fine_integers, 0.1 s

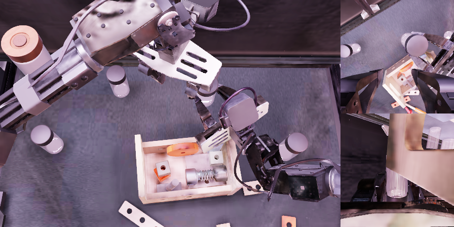R 274 -66 159, 84 50 -19, -52 84 -11, 35. L 252 -4 233, 9 -13 -99, -50 -86 7, 52. Camera -6 5 752, 36 0 -93, 0 -100 0
27425,-6552,15861,-5660,16799,3040,3465,25155,-430,23279,29291,-7774,1778,5198

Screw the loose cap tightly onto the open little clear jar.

29766,-9879,16521,-6984,16714,4617,0,24965,-587,23205,29254,-7883,1793,5280
